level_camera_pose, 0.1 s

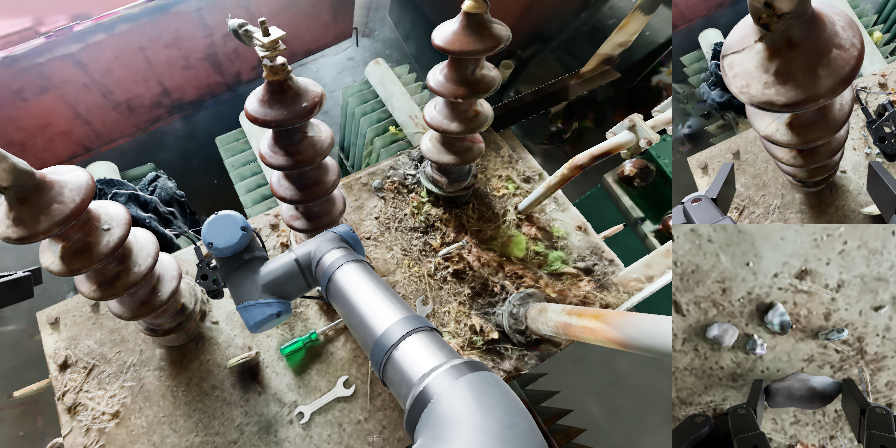R -162 834 209, 0 100 0, -45 0 89, 54. L -393 425 110, -4 87 48, 100 2 4, 87. Camera 857, 2 92 39, 100 -2 0
R460709302500600500455500589054 L402606278496587548600502504087

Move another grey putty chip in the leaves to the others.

R460711302500600500455501589015
